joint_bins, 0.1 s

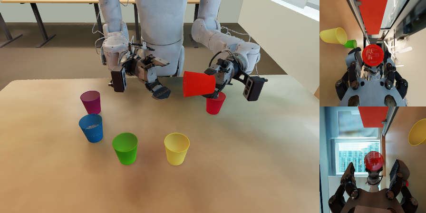R joints -80 -94 80 -94 -4 7 36, 503 15 228, 71 71 0, 0 0 -100, 104. L joints 77 -98 -105 -90 7 0 -61, 511 127 225, 71 -70 0, 0 0 100, 60. Camera 972 -17 509, -78 2 -62, 2 100 1

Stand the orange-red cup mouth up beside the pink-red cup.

129 126 126 130 126 128 126 205 128 128 128 128 128 128 128 97
